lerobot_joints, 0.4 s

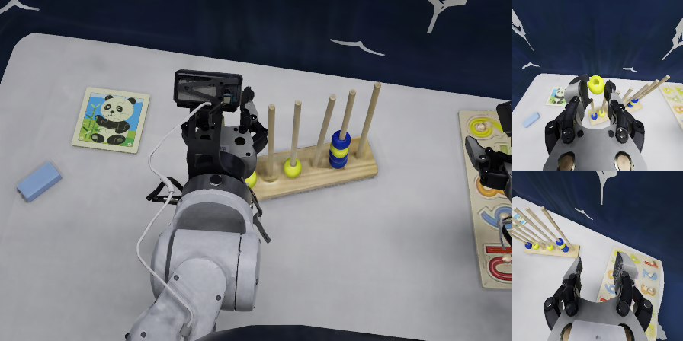R joints -67 -63 85 -97 -57 -16 48, 574 -243 201, 80 37 -47, 42 -91 1, 60. L joints 74 -100 -68 -103 105 21 -40, 563 92 261, 96 3 -27, 3 -100 0, 26. Camera 151 18 988, 40 4 -92, 10 -99 0
{"right_j1.pos": -67.1, "right_j2.pos": -62.9, "right_j3.pos": 85.0, "right_j4.pos": -97.3, "right_j5.pos": -56.8, "right_j6.pos": -16.0, "right_j7.pos": 48.0, "right_grip.pos": 50, "left_j1.pos": 73.7, "left_j2.pos": -100.3, "left_j3.pos": -67.6, "left_j4.pos": -102.8, "left_j5.pos": 105.1, "left_j6.pos": 20.7, "left_j7.pos": -40.5, "left_grip.pos": 21}

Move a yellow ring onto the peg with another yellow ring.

{"right_j1.pos": -67.1, "right_j2.pos": -62.9, "right_j3.pos": 85.0, "right_j4.pos": -97.3, "right_j5.pos": -56.8, "right_j6.pos": -16.0, "right_j7.pos": 48.0, "right_grip.pos": 50, "left_j1.pos": 74.7, "left_j2.pos": -101.0, "left_j3.pos": -62.4, "left_j4.pos": -92.7, "left_j5.pos": 103.6, "left_j6.pos": 32.0, "left_j7.pos": -25.4, "left_grip.pos": 12}
